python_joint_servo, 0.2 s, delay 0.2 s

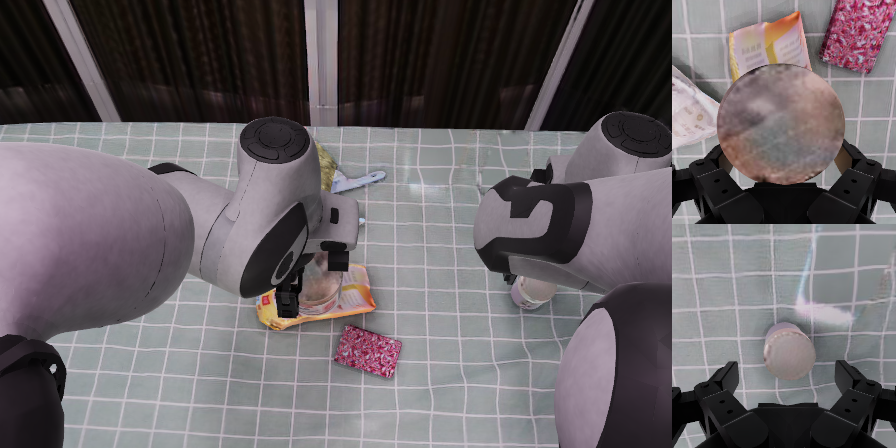R joints -9 12 -2 -139 0 151 -57, 485 -345 78, 0 0 -100, 2 -100 0, 85. L joints -41 18 13 -133 -8 150 22, 462 6 67, -1 0 -100, -100 -2 1, 85. Camera 84 -80 887, 50 3 -86, 7 -100 0
right.servo_j([-0.160, 0.214, -0.032, -2.419, 0.004, 2.632, -0.997])
right.gripper.move(0.085)
left.servo_j([-0.713, 0.312, 0.221, -2.317, -0.139, 2.610, 0.382])
left.gripper.move(0.085)

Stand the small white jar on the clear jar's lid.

right.servo_j([-0.169, 0.323, -0.027, -2.396, 0.016, 2.715, -1.012])
left.servo_j([-0.682, 0.206, 0.261, -2.374, -0.101, 2.569, 0.424])
